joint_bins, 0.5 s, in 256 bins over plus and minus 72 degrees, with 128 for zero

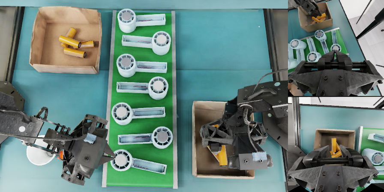R joints 3 -10 48 32 57 -109, -105 -232 77, -43 -3 -90, -6 100 0, 40. L joints -19 -7 38 1 19 -2, -129 74 140, -20 -62 -76, -95 30 0, 0. Camera -156 -17 781, 27 1 -96, 2 -100 -1

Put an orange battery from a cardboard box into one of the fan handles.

128 135 131 132 120 121 158 128 127 128 128 128 128 0
